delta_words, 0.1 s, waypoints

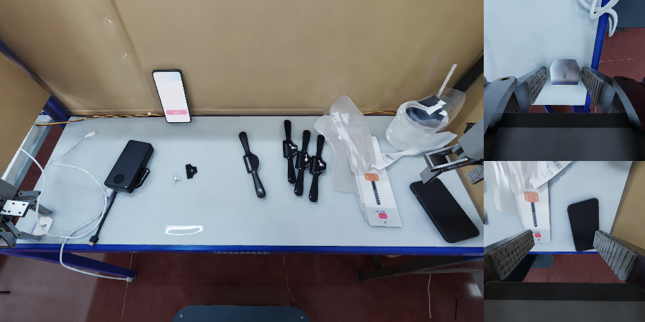R 400 425 209, 1 100 -3, 100 -1 -1, 81. L -478 532 152, 0 100 0, -1 0 -100, 54. Camera 545, -1 86 51, 100 2 0

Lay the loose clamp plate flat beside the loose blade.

R right 0 L right 5 up 59 away 4 tipaway 0 open 2
